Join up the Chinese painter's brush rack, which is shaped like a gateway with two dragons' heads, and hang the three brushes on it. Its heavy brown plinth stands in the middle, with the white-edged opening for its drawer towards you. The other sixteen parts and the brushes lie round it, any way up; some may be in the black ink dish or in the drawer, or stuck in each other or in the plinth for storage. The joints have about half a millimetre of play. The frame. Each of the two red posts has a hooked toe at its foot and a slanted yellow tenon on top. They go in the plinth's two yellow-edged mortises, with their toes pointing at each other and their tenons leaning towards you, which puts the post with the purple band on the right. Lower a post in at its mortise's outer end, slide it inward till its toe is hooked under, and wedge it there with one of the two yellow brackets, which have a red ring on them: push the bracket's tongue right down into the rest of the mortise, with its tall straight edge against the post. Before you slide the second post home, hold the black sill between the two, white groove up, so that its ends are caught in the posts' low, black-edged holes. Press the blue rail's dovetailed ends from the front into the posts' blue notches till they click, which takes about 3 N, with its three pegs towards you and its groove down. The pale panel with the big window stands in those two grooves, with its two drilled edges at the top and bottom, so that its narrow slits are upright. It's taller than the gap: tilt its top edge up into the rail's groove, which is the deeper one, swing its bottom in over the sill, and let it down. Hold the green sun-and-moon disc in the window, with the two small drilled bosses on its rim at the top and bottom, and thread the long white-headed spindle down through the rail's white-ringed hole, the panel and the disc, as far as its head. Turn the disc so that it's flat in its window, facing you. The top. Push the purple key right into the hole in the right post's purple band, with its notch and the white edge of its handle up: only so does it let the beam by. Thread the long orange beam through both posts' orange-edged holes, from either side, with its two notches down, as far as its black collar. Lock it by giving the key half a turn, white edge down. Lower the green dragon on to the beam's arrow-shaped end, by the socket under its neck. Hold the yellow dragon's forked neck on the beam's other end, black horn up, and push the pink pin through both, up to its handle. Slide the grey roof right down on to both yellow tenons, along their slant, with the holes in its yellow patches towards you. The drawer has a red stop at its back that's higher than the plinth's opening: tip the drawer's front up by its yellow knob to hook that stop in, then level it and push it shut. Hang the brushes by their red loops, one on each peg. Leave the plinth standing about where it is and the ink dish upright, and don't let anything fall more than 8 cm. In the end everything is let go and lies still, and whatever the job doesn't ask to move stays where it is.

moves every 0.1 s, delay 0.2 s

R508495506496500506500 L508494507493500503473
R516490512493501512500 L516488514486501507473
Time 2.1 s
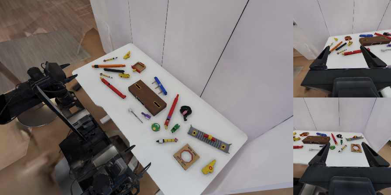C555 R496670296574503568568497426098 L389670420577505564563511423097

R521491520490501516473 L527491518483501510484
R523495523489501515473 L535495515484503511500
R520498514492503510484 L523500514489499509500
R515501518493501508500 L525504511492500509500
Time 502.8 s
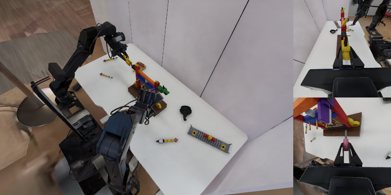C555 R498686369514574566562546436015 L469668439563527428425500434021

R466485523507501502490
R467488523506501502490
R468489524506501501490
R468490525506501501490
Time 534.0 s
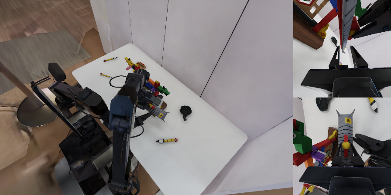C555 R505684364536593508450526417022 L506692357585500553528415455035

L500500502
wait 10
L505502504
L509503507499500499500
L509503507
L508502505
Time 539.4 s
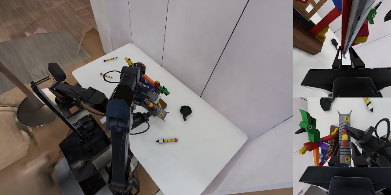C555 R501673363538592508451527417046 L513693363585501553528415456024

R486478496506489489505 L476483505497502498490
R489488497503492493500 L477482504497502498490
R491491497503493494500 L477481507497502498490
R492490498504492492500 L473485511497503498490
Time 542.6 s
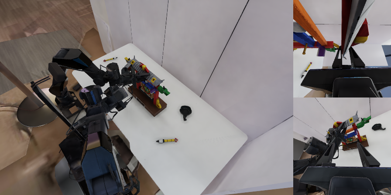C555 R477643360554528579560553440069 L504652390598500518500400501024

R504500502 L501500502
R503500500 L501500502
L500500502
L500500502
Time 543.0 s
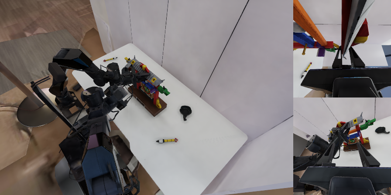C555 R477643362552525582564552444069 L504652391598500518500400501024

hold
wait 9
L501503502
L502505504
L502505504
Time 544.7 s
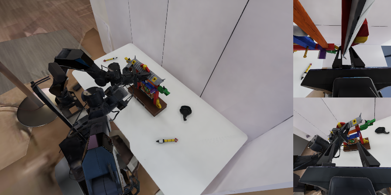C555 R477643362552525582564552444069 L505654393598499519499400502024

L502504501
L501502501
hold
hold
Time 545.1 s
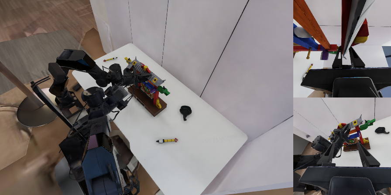C555 R477643362552525582564552444069 L506656393598500519500400502024

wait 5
L501504501501500501490
L502508502
L502508502
L503508502
L503509502
L503508502
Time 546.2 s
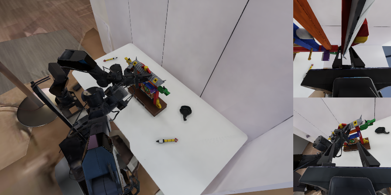C555 R477643362552525582564552444069 L506657394598500519500400502024

L503508502
L503508502
L503508502
L502505501
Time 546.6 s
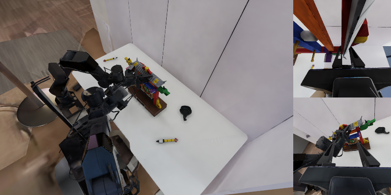C555 R477643362552525582564552444069 L507660395598500519500400502024

L501504500
L500503500
L500503500
L501503500
L501503500
L500503500
L500503500
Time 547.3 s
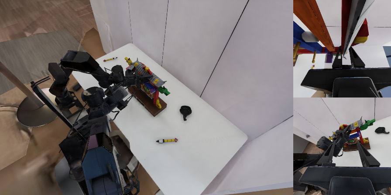C555 R477643362552525582564552444069 L508660395598500519500400501024

L500502500
L500502500
L500502500
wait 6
L500501500500500500514
L500501500500500500514
L500501500500500500513
L500497500
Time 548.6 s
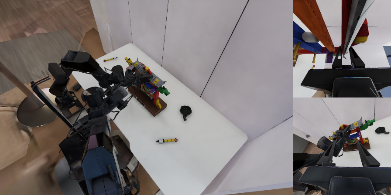C555 R477643362552525582564552444069 L508661395598500519500400501035

L500496500
L500496500
L499498500
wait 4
L486498497
L472498493
L466500493
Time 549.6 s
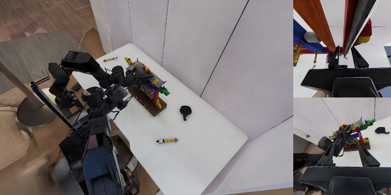C555 R477643362552525582564552444069 L506661395598500519500400501037

L468502493502500501500
L469510504505499506500
L468515510508500509500
L471514513508500508500
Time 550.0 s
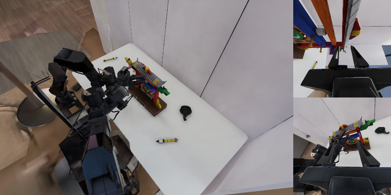C555 R477643362552525582564552444069 L494662393598502519502400498037

L473516517509499509500
L474519518510499511500
L478516516508499509500
L479517518509499509500
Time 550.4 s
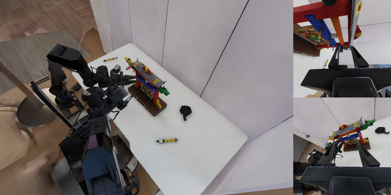C555 R477643362552525582564552444069 L483668399597512521515402486037

L477520520511500511500
L482516518508499509500
L483516519508499509500
L482520521511499511500
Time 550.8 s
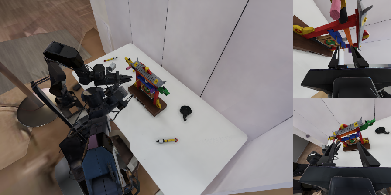C555 R477643362552525582564552444069 L476674406595521524527407474037

L486517518508499509500
L487518518507499509500
L486521522510499511500
L488518519508499509500
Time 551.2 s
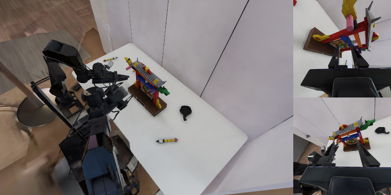C555 R477643362552525582564552444069 L471680412592528527537415463037

L490519520508499510500
L489523525511499512500
L491519520507499509500
L493520520507499509500
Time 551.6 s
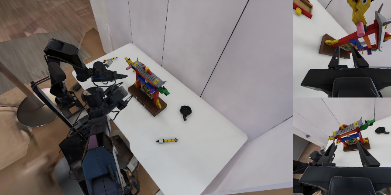C555 R477643362552525582564552444069 L466687421587536533549427452037

L493522525511499512500
L495518520507498509500
L496518521507498509500
L498519526511499510500
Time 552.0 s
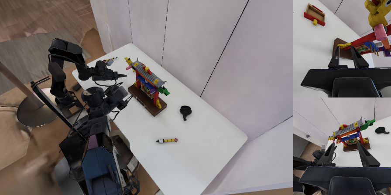C555 R477643362552525582564552444069 L463694429581543539558439446037

L498517522507499508500
L499518523507498509500
L501519527511499511500
L501517522508499508500
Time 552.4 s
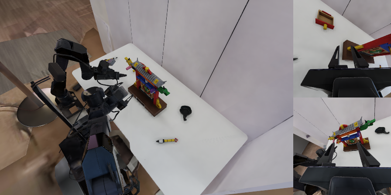C555 R477643362552525582564552444069 L463699437576547544564454439037

L502520523507498508500
L504521528510498510500
L504518525508498509500
L505519524507498509500
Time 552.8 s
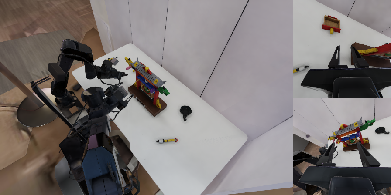C555 R477643362552525582564552444069 L464706446570550552570471435037

L508518526509499509500
L508519526508499508500
L507518522506499507500
L507514517504499505500
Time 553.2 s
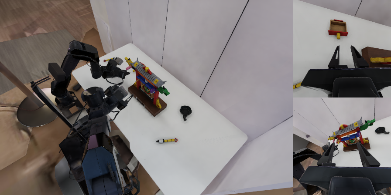C555 R477643362552525582564552444069 L466712455563551558573486433037

L507510514503499504500
L505509512503499504500
L505507510503499503500
L504507508
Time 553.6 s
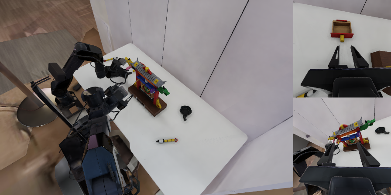C555 R477643362552525582564552444069 L469716461560552561574494433037

L503506507502500502500
L502506507502500502500
L503506507502500502500
L502506506
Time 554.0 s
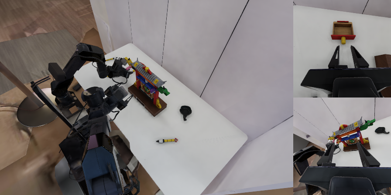C555 R477643362552525582564552444069 L470718463559551563574497433037

L501504504
L500503503
L500501502
L500502501
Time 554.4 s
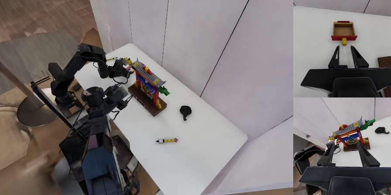C555 R477643362552525582564552444069 L471719464559551563574498433037

L500502501
hold
hold
hold
hold
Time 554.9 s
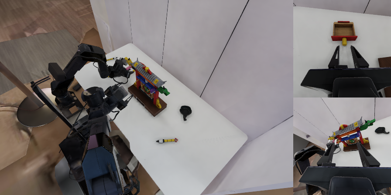C555 R477643362552525582564552444069 L471719465558551563574498433037

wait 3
L504504504
L508508507500500501500
L508509508
L507507507
L507505506
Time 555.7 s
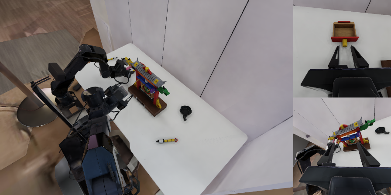C555 R477643362552525582564552444069 L473721467557552564574499433037

L506504505
L506504504
L505504504
L505504504
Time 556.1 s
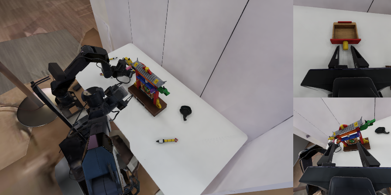C555 R477643362552525582564552444069 L475723469557552564575500434037

L504503503
L503502501500501500463
L502500499500501500463
L501500499499500499476
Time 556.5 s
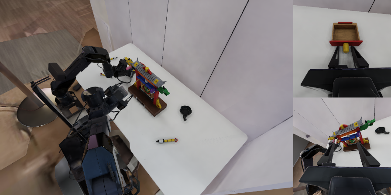C555 R477643362552525582564552444069 L476724471557552564575500434024

L501500499499500499485
L501500499500501500485
L501500499500501500485
hold
hold
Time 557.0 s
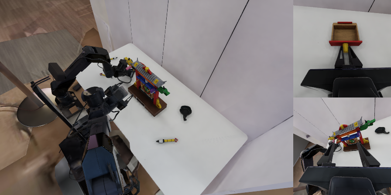C555 R477643362552525582564552444069 L476724471557552564575500433016

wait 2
L499489499
L498478499
L489475490499500500490
L481477483499499500490
L474487476499499502490
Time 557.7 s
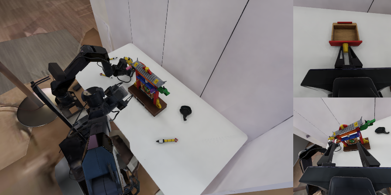C555 R477643362552525582564552444069 L475719470557553563574500433016

L473491473499500502490
L474492474498501502490
L473492473498501502490
L474491472498500502490
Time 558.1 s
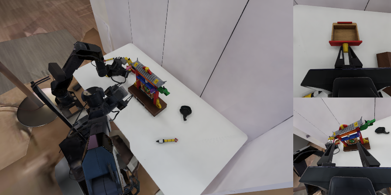C555 R477643362552525582564552444069 L465716460556557561574500432016

L475492472498500503490
L477493471498501503490
L477494470498501503490
L477494470497501503490
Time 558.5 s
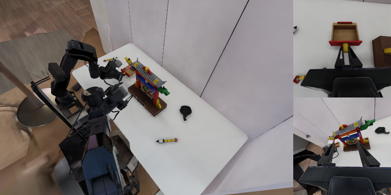C555 R477643362552525582564552444069 L456714450554561558573500432016

L479494468497501503490
L480493467498501503490
L482494467498501504490
L485494466497501504490
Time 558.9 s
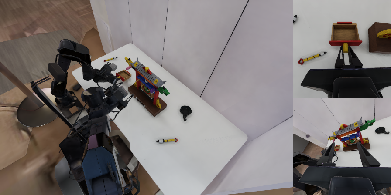C555 R477643362552525582564552444069 L448713437552566555573500431016

L488493464497502503490
L490492466497502503490
L493493465497502503490
L497493463497502503490
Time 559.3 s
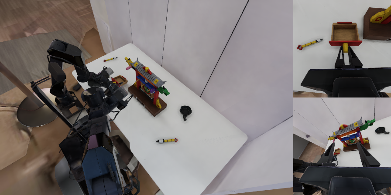C555 R477643362552525582564552444069 L441712424548572550572501430016

L500492463497503503490
L504493463497503504490
L508494463496502504490
L510495463496502503490
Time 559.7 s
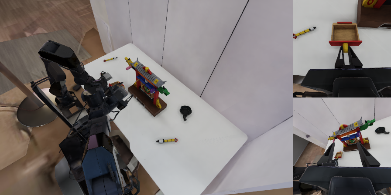C555 R477643362552525582564552444069 L440711410543578545571502429016

L515497465496502503490
L519498465496503505490
L521498467496502504490
L524498470496502503490
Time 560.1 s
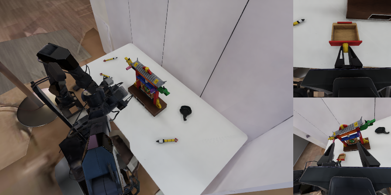C555 R477643362552525582564552444069 L444710397539583539569501428016

L527499472497502504490
L528499475497501503490
L530500478497501503490
L529501483497501502490
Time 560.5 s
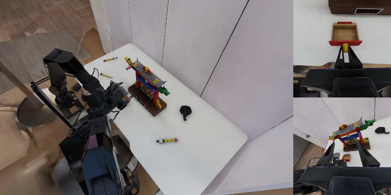C555 R477643362552525582564552444069 L454710386535587534568501427016

L527501487498500501490
L521501490499500502490
L513500494
L512500497
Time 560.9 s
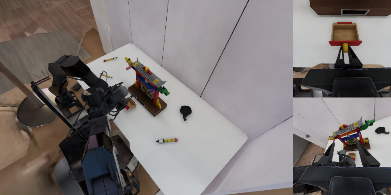C555 R477643362552525582564552444069 L463710381532590531567501426016

L511501498499500500490
L512501498
L509502500
L508501500500501501490
